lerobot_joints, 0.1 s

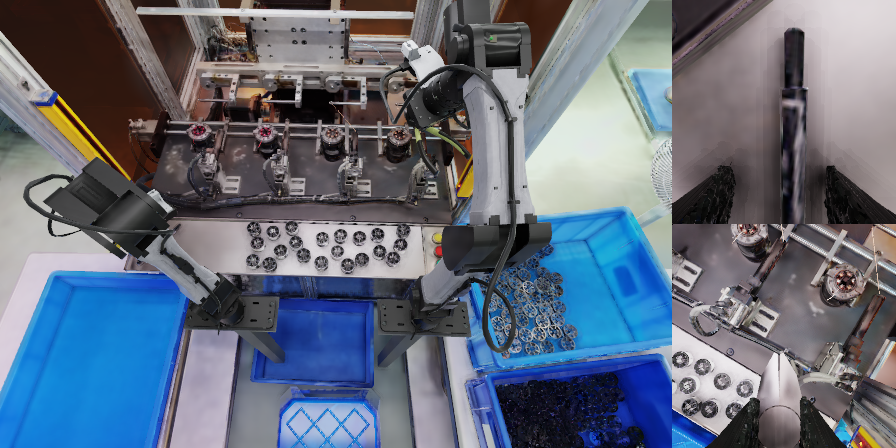R joints 5 88 116 -92 -11 -23, 300 -162 344, 40 23 -89, 49 -87 -1, 21. L joints 58 102 56 -44 11 94, 180 444 14, 17 -12 -98, -60 -80 0, 46. Camera -199 -24 856, 46 1 -89, 3 -100 0
{"right_j1.pos": 4.6, "right_j2.pos": 88.0, "right_j3.pos": 115.6, "right_j4.pos": -92.3, "right_j5.pos": -11.2, "right_j6.pos": -22.6, "right_grip.pos": 22, "left_j1.pos": 58.0, "left_j2.pos": 102.0, "left_j3.pos": 55.8, "left_j4.pos": -44.2, "left_j5.pos": 11.5, "left_j6.pos": 94.1, "left_grip.pos": 49}

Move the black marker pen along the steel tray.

{"right_j1.pos": 4.6, "right_j2.pos": 88.0, "right_j3.pos": 115.6, "right_j4.pos": -92.3, "right_j5.pos": -11.2, "right_j6.pos": -22.6, "right_grip.pos": 0, "left_j1.pos": 58.0, "left_j2.pos": 102.0, "left_j3.pos": 55.8, "left_j4.pos": -44.2, "left_j5.pos": 11.5, "left_j6.pos": 94.1, "left_grip.pos": 32}
